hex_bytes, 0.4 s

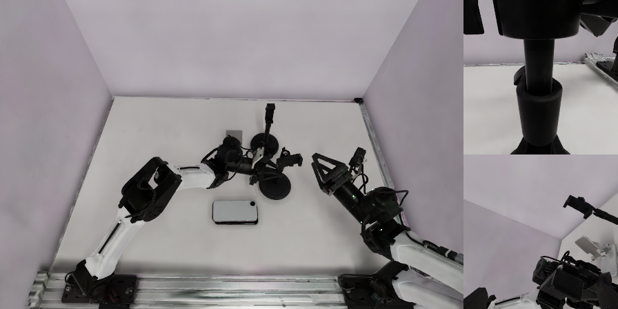R 241 628 390, -59 -8 80, 27 92 29, 94. L 165 770 439, 98 10 -15, -15 -3 -99, 16. Camera 888, 1 84 55, 100 -1 0

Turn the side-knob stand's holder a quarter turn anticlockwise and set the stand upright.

5EE90989C5F89359D109765A7B57C085D7D97D9FFF
